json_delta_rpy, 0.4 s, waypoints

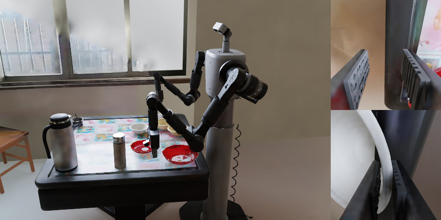R 364 -500 57, -7 46 -88, 12 -88 -47, 11. L 480 434 145, -3 1 -100, 2 -100 -1, 30. Camera 567 1775 878, -10 -93 -34, -99 11 0

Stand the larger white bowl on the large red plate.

{"right": {"position": {"x": 8.9, "y": 12.7, "z": 35.9}, "rotation": {"roll": -0.3, "pitch": 0.2, "yaw": 0.3}, "grip": 0.08}, "left": {"grip": 0.37}}
